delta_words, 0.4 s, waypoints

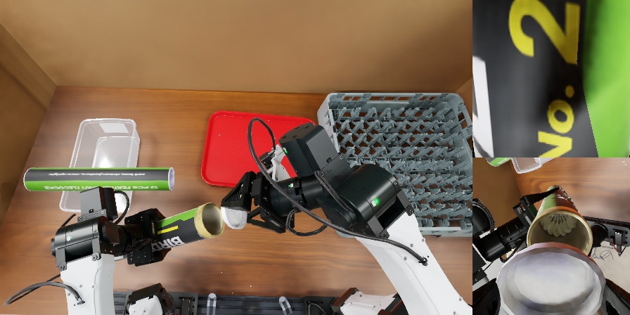R 11 503 116, -75 66 -6, 64 72 -27, 67. L -167 681 96, 43 88 20, -21 -11 97, 68. Camera 891, 1 91 41, 100 -1 0

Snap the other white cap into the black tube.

R left 3 down 9 near 1 tipnear 2 tipright 1 close 11 L close 41
